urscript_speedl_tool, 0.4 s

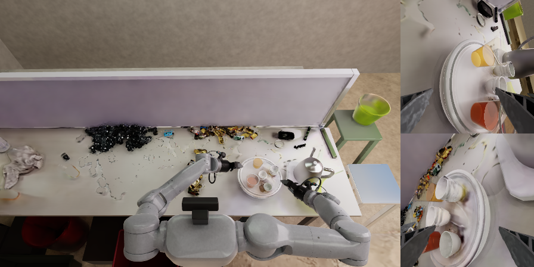R 439 1225 508, -42 64 64, 66 70 -26, 81. L 182 1219 609, 75 63 22, 67 -70 -24, 80. Camera 1333, -2 82 57, 100 2 0

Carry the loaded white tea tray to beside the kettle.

speedl(in_tool([0.006, -0.016, -0.020, 0.01, 0.00, -0.01]), a=5) # right
rq_move(0) # right
speedl(in_tool([0.009, 0.018, -0.019, -0.01, 0.00, 0.00]), a=5) # left
rq_move(0) # left
